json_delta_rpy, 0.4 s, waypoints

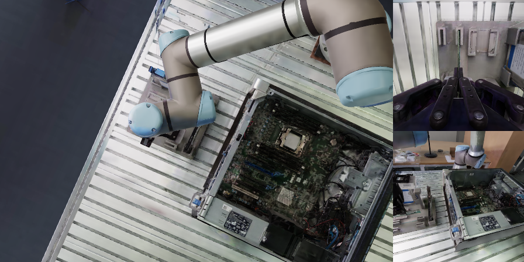R 457 -410 105, 0 0 -100, -100 0 0, 1. Camera 481 -278 1494, -4 -2 -100, -40 92 0

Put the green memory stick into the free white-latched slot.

{"arm": {"position": {"x": -2.0, "y": 15.3, "z": 48.5}, "rotation": {"roll": -0.1, "pitch": -0.1, "yaw": 0.0}, "grip": 0.00}}
